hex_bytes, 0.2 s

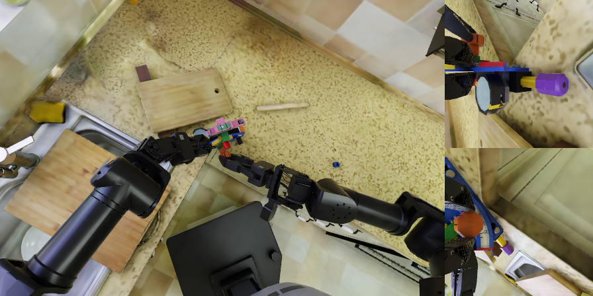R 114 733 117, -71 55 43, -69 -67 -27, 38. L 59 716 154, 65 71 27, -38 0 92, 6. Camera 799, 14 97 19, 99 -14 0

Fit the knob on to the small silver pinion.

80E7F27E78BD7F874EFFF800800800800800800FFF
